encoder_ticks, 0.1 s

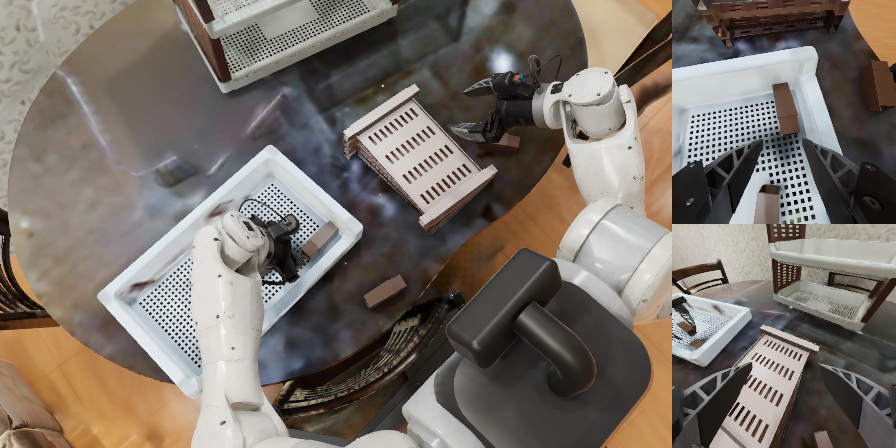R joints -108 -70 138 -114 -7 38 73, 356 -399 205, 75 31 -59, 38 -93 -1, 79. L joints 49 -67 -36 -76 14 24 -72, 421 0 64, -6 -47 -88, -99 16 -2, 47. Camera 72 218 1209, 27 -26 -93, -70 -72 0
821,1257,3614,747,1966,2486,2877,79,2602,1289,1638,1183,2205,2320,1230,47

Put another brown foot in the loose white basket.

821,1257,3614,747,1966,2486,2877,80,2495,1365,1755,1241,2139,2255,1230,47
